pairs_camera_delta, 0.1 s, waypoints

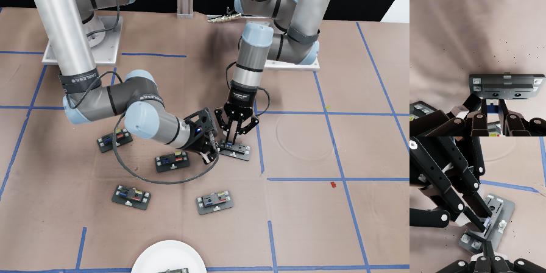R 44 37 881, 62 25 74, 23 85 -47, 0. L 77 9 873, -19 89 41, 97 25 -8, 16. Camera 798, 6 -50 -86

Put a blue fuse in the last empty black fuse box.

R: position x=+0 y=-1 z=+0 rotation rx=+0.2 ry=+0.1 rz=+0.1 grip=+1 | L: position x=+0 y=+1 z=+1 rotation rx=+0.4 ry=+0.2 rz=+0.0 grip=-16
